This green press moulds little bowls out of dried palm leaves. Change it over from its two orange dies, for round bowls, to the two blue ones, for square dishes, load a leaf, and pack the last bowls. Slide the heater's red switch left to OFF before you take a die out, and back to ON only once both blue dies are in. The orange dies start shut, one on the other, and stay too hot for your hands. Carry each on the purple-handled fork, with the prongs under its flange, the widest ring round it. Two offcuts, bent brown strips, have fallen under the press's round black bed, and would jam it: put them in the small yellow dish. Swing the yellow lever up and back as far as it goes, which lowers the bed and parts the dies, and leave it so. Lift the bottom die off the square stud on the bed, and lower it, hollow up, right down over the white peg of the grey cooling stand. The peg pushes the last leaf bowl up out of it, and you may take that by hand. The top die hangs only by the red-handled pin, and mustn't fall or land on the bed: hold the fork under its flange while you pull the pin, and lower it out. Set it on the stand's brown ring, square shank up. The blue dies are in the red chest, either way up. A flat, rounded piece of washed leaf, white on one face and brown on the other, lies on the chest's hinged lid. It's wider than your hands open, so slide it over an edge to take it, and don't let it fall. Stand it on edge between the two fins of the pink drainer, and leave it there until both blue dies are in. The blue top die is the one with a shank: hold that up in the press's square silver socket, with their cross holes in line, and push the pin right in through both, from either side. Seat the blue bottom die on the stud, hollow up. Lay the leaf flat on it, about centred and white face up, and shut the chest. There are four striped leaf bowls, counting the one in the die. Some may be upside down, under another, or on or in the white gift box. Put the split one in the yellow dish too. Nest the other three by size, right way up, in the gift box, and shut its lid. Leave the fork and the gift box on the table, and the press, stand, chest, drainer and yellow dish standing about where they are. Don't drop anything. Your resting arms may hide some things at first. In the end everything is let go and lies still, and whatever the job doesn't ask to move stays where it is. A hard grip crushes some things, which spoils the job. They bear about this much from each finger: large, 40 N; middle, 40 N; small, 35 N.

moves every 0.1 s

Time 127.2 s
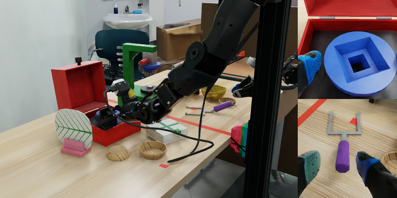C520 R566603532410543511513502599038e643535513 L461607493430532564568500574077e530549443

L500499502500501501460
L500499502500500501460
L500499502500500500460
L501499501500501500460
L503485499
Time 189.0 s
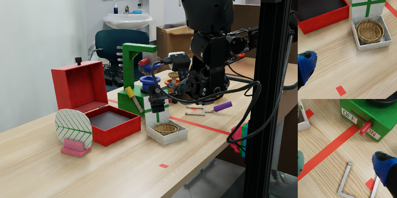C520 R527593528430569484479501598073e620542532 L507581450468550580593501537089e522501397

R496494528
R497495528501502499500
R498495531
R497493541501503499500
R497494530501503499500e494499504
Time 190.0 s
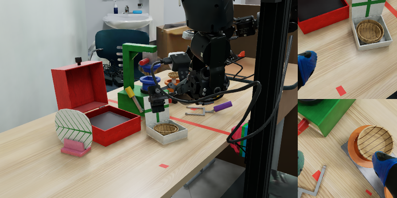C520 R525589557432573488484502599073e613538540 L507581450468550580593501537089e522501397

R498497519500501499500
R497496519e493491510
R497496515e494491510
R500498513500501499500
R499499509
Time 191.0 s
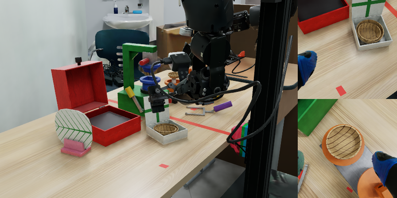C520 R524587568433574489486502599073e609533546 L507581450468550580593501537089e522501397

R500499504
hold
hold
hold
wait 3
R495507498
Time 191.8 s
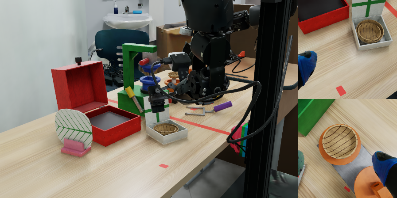C520 R523587569433573489486502599073e608533546 L507581450468550580593501537089e522501397

R492513498
R489517496
R489517497
R490514498
R492512498e487498501
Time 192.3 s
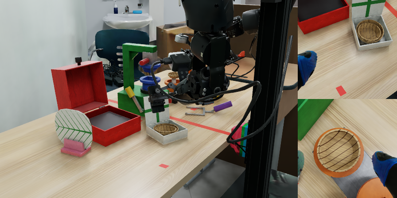C520 R519595568433573489486502599073e602535544 L507581450468550580593501537089e522501397

R494508498e490496503
R496506499
R497504499
R497502499
R498501499500500499494
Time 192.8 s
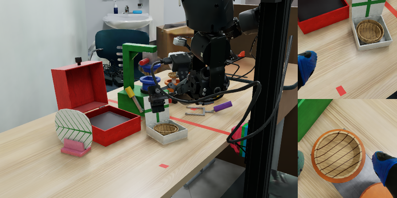C520 R518597568433573489486502599072e599535545 L507581450468550580593501537089e522501397

R498500499500500499494
R499500498500499500487
R499501498500499500487
R499501499500500500487
R499500499500500500487
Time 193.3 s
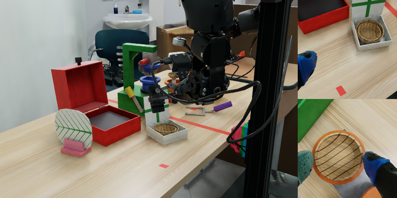C520 R517597568433574489486502599052e599535545 L507581450468550580593501537089e522501397

R500500500500500500487
R500500500500500500487
R500500500500500500494
R500499500500500500494
R500484498500500500494
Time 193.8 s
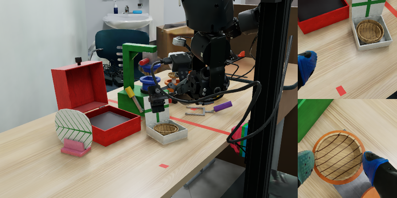C520 R517596567434574488486503599051e600534545 L507581450468550580593501537089e522501397

R502469496500501500504
R505470485
R508481473
R512492464499497499500e523494501
R511494464e520495500
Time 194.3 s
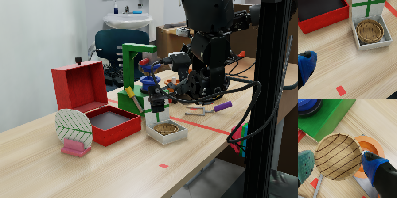C520 R520586557433573489486503599051e610532546 L507581450468550580593501537089e522501397

R510497466
R510499462500498500500
R508501462
R506504462
R504506460499498499500
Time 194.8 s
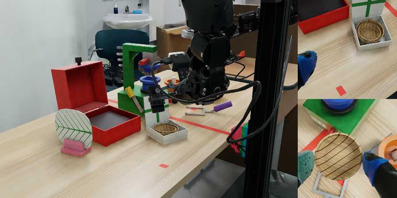C520 R523586540433573489485501599051e615533544 L507581450468550580593501537089e522501397

R502503474
R500504474
R499507471501499500500
R499509459499497499500
R500509460
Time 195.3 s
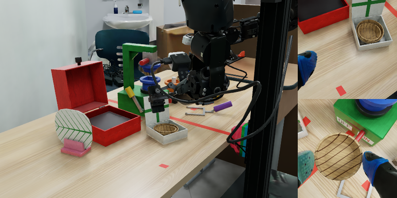C520 R522589525434574488483501599051e613538541 L507581450468550580593501537089e522501397

R499508461499498500500
R500509461
R500510462
R499511462
R498511463499498499500e492516479
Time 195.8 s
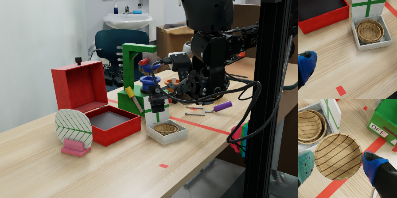C520 R521592506433573486481501598051e609545534 L507581450468550580593501537089e522501397

R496515465e490516477
R493519469
R492518472500499499500
R495512482
R494511488
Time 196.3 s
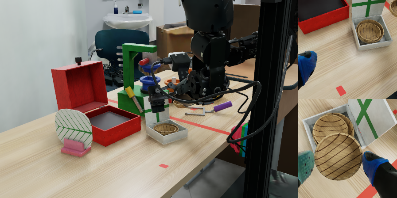C520 R517599493434574484479502598051e603550524 L507581450468550580593501537089e522501397

R492512491
R493512489
R494510492
R495508494
R496507495500499500500e499503490
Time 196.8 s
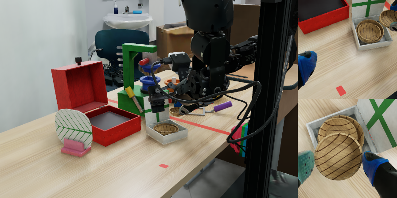C520 R514604489435574484479502598051e600552520 L507581450468550580593501537089e522501397

R497506496e499503490
R497506496
R497506496
R497504496
R498503498
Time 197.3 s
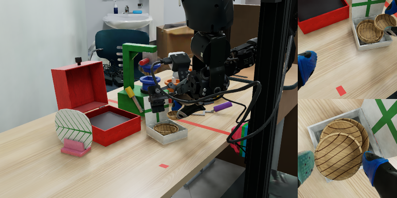C520 R512606487434574484478502598051e598553517 L507581450468550580593501537089e522501397

hold
hold
hold
hold
R492503499
R485507498
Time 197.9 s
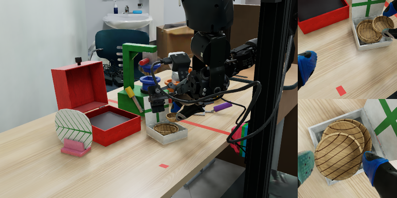C520 R512607486435574484478502597051e597553516 L507581450468550580593501537089e522501397

R488505500
R489505501
R489506501500500501500
R488505500
R493505502
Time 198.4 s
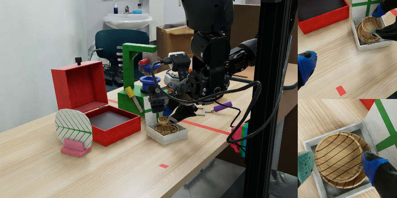C520 R505610485434573483477501597051e591553513 L507581450468550580593501537089e522501397

R496505501
R498506501
R500508501
R500506501
R500505501
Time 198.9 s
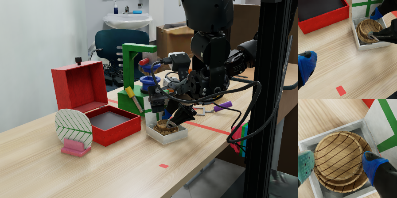C520 R505613486434573484477501597051e590553512 L507581450468550580593501537089e522501397

R500505500
R500504501
R500502501
R499501501499501500514
R499500500499501500513
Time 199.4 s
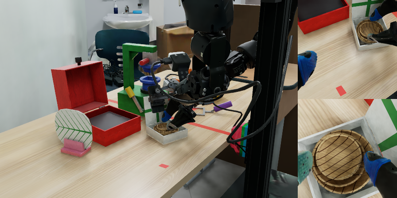C520 R505614486434573484477501597058e590553511 L507581450468550580593501537089e522501397

R500500500500501500508
hold
hold
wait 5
R499500500501500500494
R498499499503500500494
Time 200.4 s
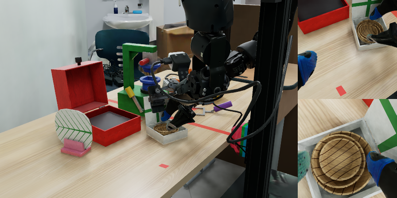C520 R504614486433573485478501598059e589553511 L507581450468550580593501537089e522501397

R497499498504499501487
R497500498503499501487
R497500499503500500490
R496499499504500501500
R498501498
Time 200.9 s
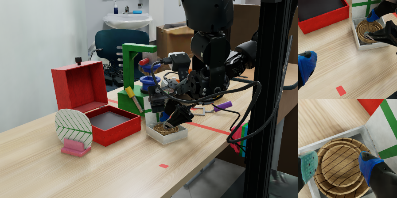C520 R503613485432572488478496598043e588553510 L507581450468550580593501537089e522501397

R500505500
R501505503
R500504503500500499500
R500504504
R500504504
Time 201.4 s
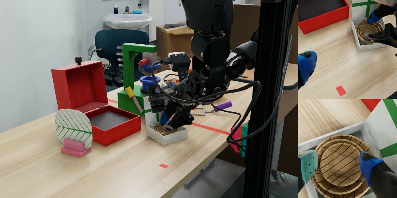C520 R503615485433573488478495597043e587553509 L507581450468550580593501537089e522501397

R500502503
R499501502
hold
hold
hold
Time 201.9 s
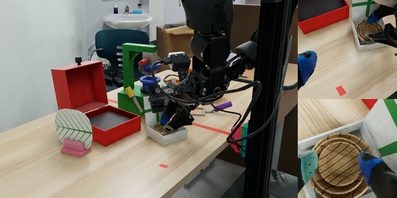C520 R503616486433573489478495597043e588552510 L507581450468550580593501537089e522501397

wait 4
R502489500
R504478500500499501500
R510469502500500502500
R517469506500502501500
R516477503
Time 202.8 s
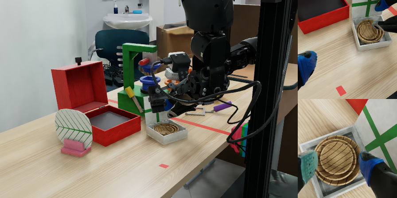C520 R506604488431572489480495598043e594553515 L507581450468550580593501537089e522501397

R516481510499503502500 L497499514497498499494
R521483520499507502500 L494498528494497497494
R524483525499509502500 L493493539495497496487
R514488515499506502500 L496493525498498498487
R515489515499506502500 L496493525499498499487
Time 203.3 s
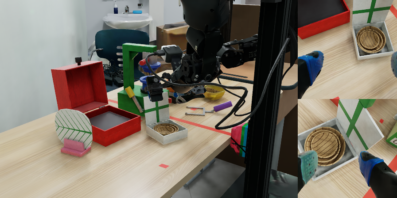C520 R513596495428569494489497599043e603552520 L505580460467558574591501541075e522501397

R521486521499508502500 L496497530494497497487
R525484526499509502500 L490490540497495497487e519537495
R524484525498509503500e533493501 L491489542497497498487e508540506
R524484525498510503500e534492497 L493492540496497498487
R525485525498510502500 L493491540496497497487
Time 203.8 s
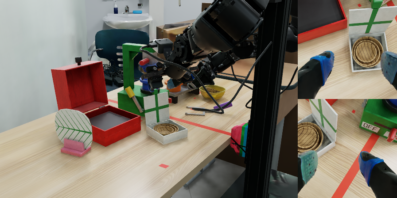C520 R525588508425565505507500600043e618548522 L502580476467571562588500547050e532521396

R515490515499505502500 L496492526498498498487
R516492516500505502540 L495493526498498499487
R521491522500508502540 L496497530494497497487
R526489528500510502538e530485496 L493493539495497497487
R516492516500505502518e521492491 L494495524498498499487
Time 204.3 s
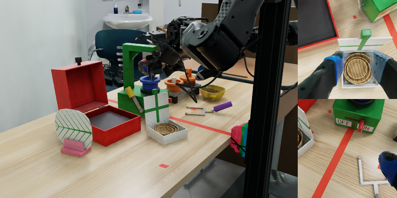C520 R534583519423562515520501598091e629543523 L499577491467577555586500551026e528537410

R517495515500505501507 L494496523497498498487
R521494522501507502500 L494499527493497497487
R526493529501509502500 L493493539495497497489
R517496516501505501500 L495496523497498498492
R517497516501504501500e516488493 L498499508499499500494
